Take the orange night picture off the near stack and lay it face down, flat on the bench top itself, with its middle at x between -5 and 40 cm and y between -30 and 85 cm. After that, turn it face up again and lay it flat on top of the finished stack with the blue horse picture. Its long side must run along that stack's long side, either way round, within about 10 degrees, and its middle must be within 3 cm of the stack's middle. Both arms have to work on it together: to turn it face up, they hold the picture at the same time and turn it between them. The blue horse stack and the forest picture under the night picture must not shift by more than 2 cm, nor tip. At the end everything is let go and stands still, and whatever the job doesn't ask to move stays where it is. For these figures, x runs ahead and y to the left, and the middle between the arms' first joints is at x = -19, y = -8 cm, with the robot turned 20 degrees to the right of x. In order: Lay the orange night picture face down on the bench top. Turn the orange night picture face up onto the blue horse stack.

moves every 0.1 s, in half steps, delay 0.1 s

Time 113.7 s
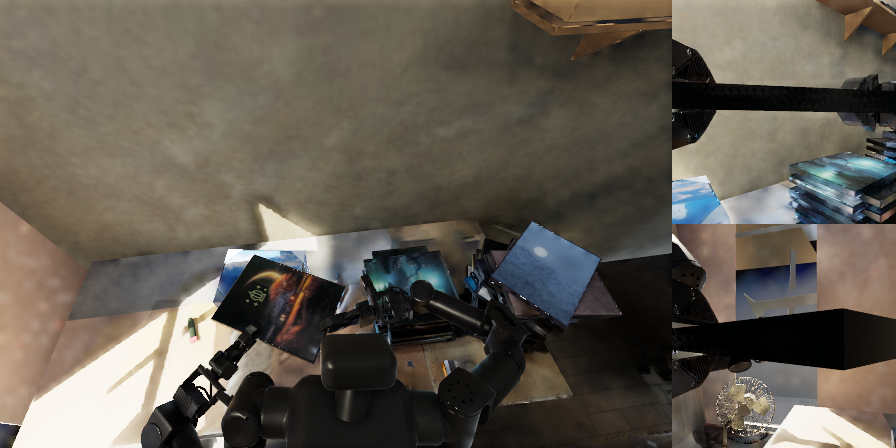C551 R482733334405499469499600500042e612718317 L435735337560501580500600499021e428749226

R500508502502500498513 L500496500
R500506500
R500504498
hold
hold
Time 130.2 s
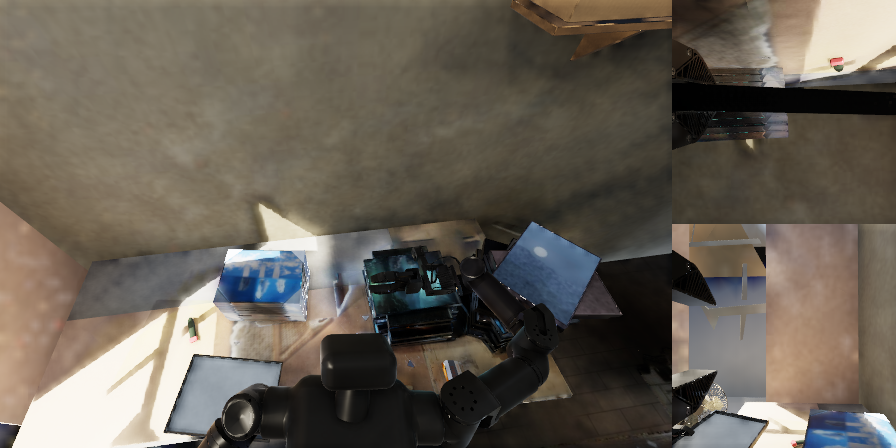C551 R521724366400500491500600500059e621706310 L398805287493499600510400500021e401722221

L539366608536558502490e405450582
L536416562522538499490e442466560
L517470523506516500490e476486526
L504496502
hold
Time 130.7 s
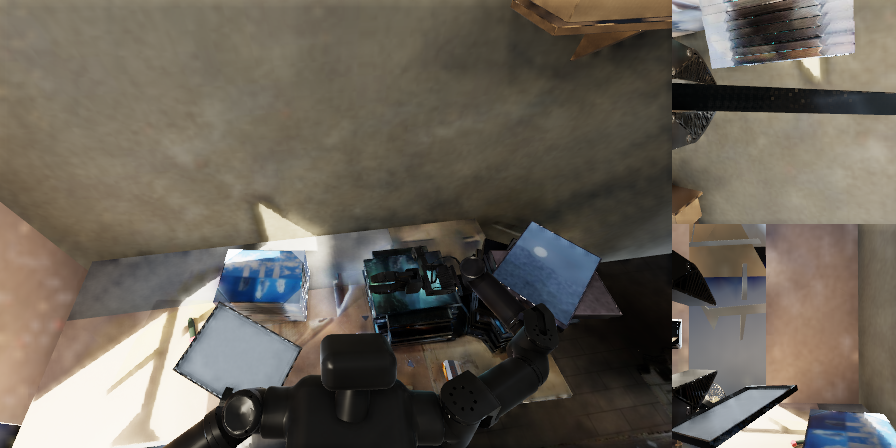C551 R521724366400500491500600500059e621706310 L404786302522481596508403479021e385714234

hold
hold
L503500508502502498490e496502506
L508496528504508496490e489506521
L513490553505516492490e476506540
L521482579507524488490e468504562
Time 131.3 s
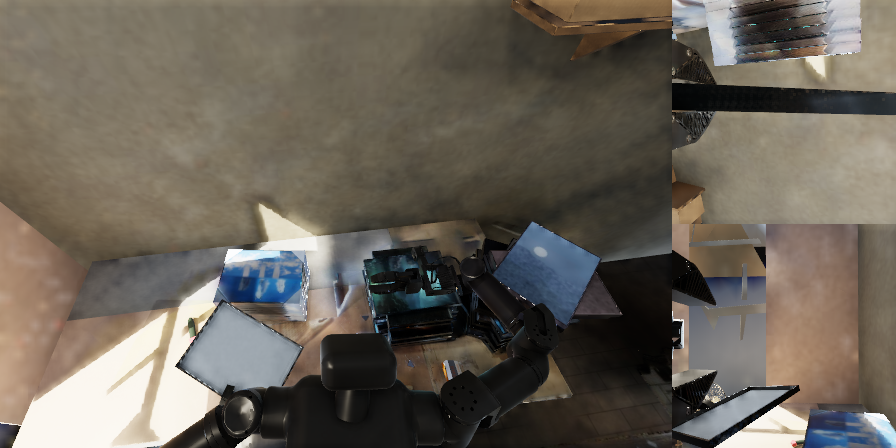C551 R521724366400500491500600500059e621706310 L406786305525480595505403478021e383714237

L532470600509530485490e461502583
L543458613509536485490e458496599
L552446621509544485490e459486615
L560434624507548488490e464472627
L568420622508550494490e472456634
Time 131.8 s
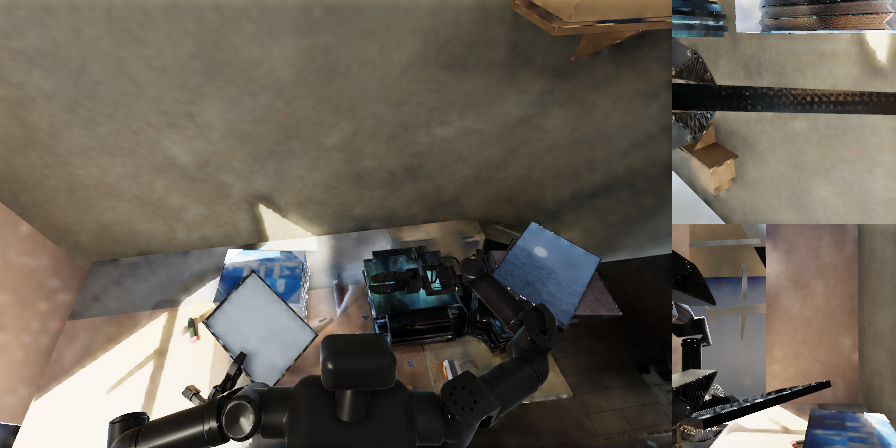C551 R521724366400500491500600500059e621706310 L417775334552469579482405475021e374710263

L577408613506554496490e483440637
L581402601504556500490e497424634
L578390591505554508490e508406628
L585398569499552512490e523396615
L575404547497548516490e534388596
